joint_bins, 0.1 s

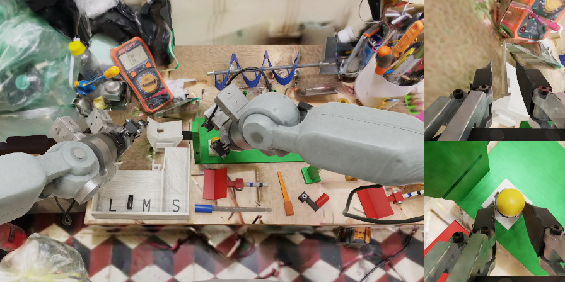R joints -7 67 -60 79 77 -42 22, 489 41 38, 29 29 -91, 71 -70 0, 25. L joints 15 -36 62 -87 -137 -16 -11, 532 222 51, 66 -26 -70, 42 -65 63, 23. Camera 103 46 844, 44 1 -90, 1 -100 -1

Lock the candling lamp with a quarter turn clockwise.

128 128 128 128 128 128 128 111 128 128 128 128 128 128 128 63
